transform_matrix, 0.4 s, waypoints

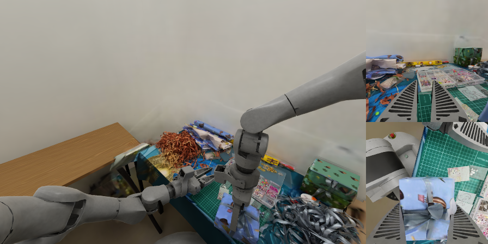R 202 -187 79, -4 -7 -100, 87 -49 0, 118. L 405 -128 70, 53 -84 -14, -85 -53 0, 35. Base. Camera -118 25 675, 86 0 -51, 0 -100 0
right matrix: 0.491 0.870 -0.044 0.202 0.867 -0.493 -0.071 -0.187 -0.083 -0.003 -0.997 0.079; gripper: 0.118
left matrix: 0.079 -0.847 0.526 0.405 -0.119 -0.532 -0.838 -0.128 0.990 0.004 -0.143 0.070; gripper: 0.035
base: 0.000 0.000 0.000

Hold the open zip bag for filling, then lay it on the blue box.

right matrix: 0.491 0.870 -0.044 0.202 0.867 -0.493 -0.071 -0.187 -0.083 -0.004 -0.997 0.073; gripper: 0.078
left matrix: 0.080 -0.847 0.526 0.405 -0.121 -0.532 -0.838 -0.128 0.989 0.004 -0.145 0.070; gripper: 0.031
